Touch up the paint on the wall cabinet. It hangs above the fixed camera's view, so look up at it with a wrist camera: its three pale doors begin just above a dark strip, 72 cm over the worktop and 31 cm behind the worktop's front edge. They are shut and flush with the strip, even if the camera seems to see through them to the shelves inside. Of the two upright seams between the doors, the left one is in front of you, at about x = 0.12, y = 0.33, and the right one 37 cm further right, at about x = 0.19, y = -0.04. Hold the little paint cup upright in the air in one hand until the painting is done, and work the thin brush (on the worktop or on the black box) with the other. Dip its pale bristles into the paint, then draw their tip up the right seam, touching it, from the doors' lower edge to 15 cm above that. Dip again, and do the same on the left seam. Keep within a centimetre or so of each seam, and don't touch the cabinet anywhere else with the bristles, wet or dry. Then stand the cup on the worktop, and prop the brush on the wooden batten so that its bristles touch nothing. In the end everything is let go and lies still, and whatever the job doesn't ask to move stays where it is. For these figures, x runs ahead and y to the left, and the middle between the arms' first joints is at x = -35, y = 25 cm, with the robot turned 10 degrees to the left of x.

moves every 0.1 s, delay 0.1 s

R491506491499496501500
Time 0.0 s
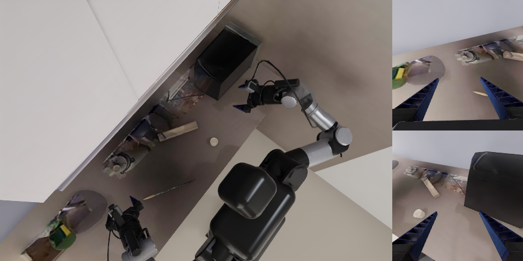C574 R547816386422558524531503595104e645785324 L413816261453560565582501557104e470817177

R482513482498492502500
R471520470497488503495
R464523463497485503495
R461525457497483503494
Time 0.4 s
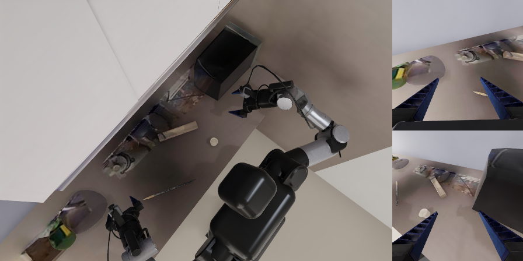C574 R539822378418556512519506598101e643787327 L413816261453560565582501557104e470817177

R460524455497483504500
R460523453497483504494
R460522452497483503495
R460519451498483503493
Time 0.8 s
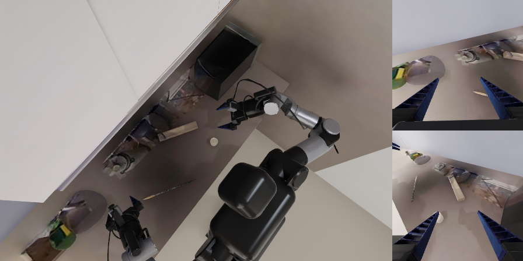C574 R525830363415553493497509600095e639791332 L413816261453560565582501557104e470817177

R461517450499484503495
R462515449500485502493
R463513447501485501495
R463510446502487501492
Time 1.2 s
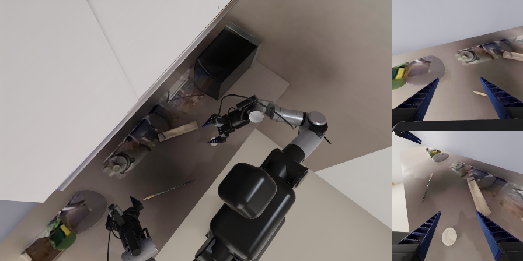C574 R507839341418550471473510596086e627798342 L413816261453560565582501557104e470817177

R463509445502488501494
R465507443502490499492
R466506444503492498494
R466504443505493497492
